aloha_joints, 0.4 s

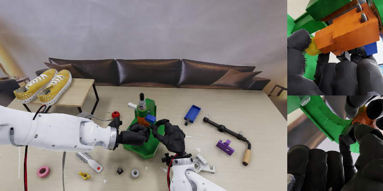R joints -79 -63 33 -75 -20 -8 -64, 464 -58 141, 46 89 3, -88 46 -11, 15, tips -37 -136 193, -18 -151 190, -42 -128 96, -29 -131 86, -8 -124 83. L joints 11 -61 43 -80 124 33 9, 488 -5 114, 86 -26 -43, -29 -96 0, 24, tips -14 136 199, -9 163 184, -28 134 93, -16 135 89, 2 128 78. Camera 83 -17 686, 72 1 -69, 1 -100 -1
[0.183, -1.069, 0.759, -1.399, 2.169, 0.573, 0.155, 0.25, -0.014, 0.136, 0.199, -0.009, 0.163, 0.184, -0.028, 0.134, 0.093, -0.016, 0.135, 0.089, 0.002, 0.128, 0.078, -1.379, -1.092, 0.569, -1.315, -0.342, -0.135, -1.108, 0.16, -0.037, -0.136, 0.193, -0.018, -0.151, 0.190, -0.042, -0.128, 0.096, -0.029, -0.131, 0.086, -0.008, -0.124, 0.083]

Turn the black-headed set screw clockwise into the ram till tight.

[0.183, -1.069, 0.759, -1.399, 2.169, 0.573, 0.155, 0.00, -0.014, 0.136, 0.199, -0.009, 0.163, 0.184, -0.028, 0.134, 0.093, -0.016, 0.135, 0.089, 0.002, 0.128, 0.078, -1.380, -1.093, 0.568, -1.317, -0.339, -0.127, -1.104, 0.00, -0.037, -0.136, 0.193, -0.018, -0.151, 0.190, -0.042, -0.128, 0.096, -0.029, -0.131, 0.086, -0.008, -0.124, 0.083]
